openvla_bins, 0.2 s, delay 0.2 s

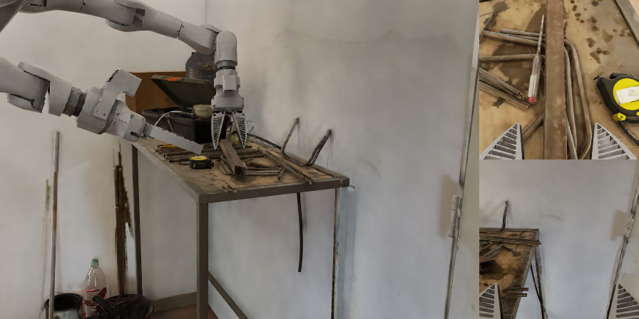R -113 -34 1106, 84 32 44, 40 18 -90, 119. L -31 -45 1573, 4 98 -21, -99 2 -13, 75. Camera 363, 1 -98 -22

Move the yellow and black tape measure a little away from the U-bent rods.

128 128 128 128 128 128 252 112 129 120 135 116 127 164
